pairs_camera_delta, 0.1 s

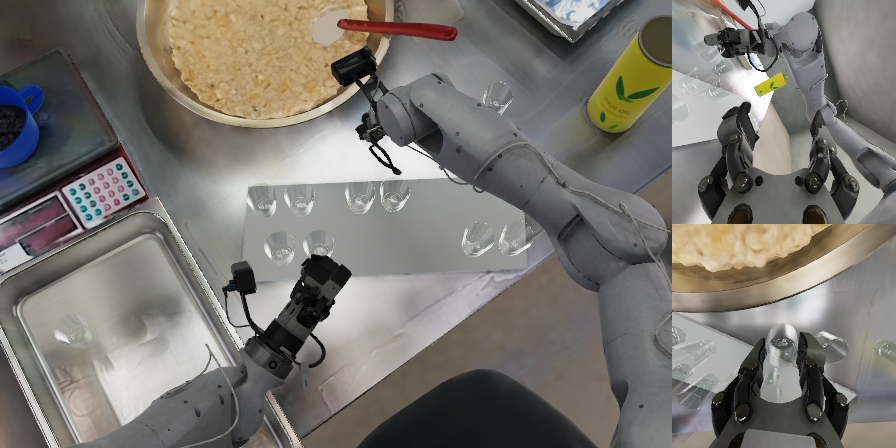R 68 -176 1209, -21 -6 98, 86 -48 15, 43. L 1 63 1006, 60 -80 7, 21 7 -97, 76. Camera 1194, 0 -31 -95

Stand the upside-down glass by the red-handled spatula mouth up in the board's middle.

R: position x=+0 y=-7 z=-13 rotation rx=+0.5 ry=-0.3 rz=+0.2 grip=-43 | L: position x=+0 y=+0 z=+0 grip=+1
